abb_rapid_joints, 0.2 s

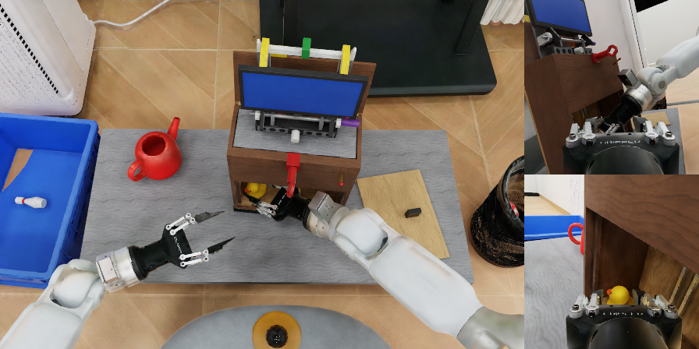R joints -43 61 -26 78 24 -3 -14, 527 50 230, 54 73 -41, 83 -56 10, 45. L joints 72 -46 -7 -85 -30 -37 47, 394 101 334, 40 -91 0, -89 -40 -21, 55. Camera 84 27 1233, 43 0 -90, 0 -100 0
T_ROB_R: MoveAbsJ [-42.7,61.2,-25.9,78.1,23.9,-3.0,-13.5], vmax, fine, tool0;
T_ROB_R: g_MoveTo 45.1;
T_ROB_L: MoveAbsJ [71.9,-46.0,-7.2,-84.8,-30.4,-36.5,46.8], vmax, fine, tool0;
T_ROB_L: g_MoveTo 55.4;

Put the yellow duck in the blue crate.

T_ROB_R: MoveAbsJ [-42.5,61.6,-26.0,77.7,23.7,-2.9,-13.5], vmax, fine, tool0;
T_ROB_R: g_MoveTo 40.7;
T_ROB_L: g_MoveTo 56.5;
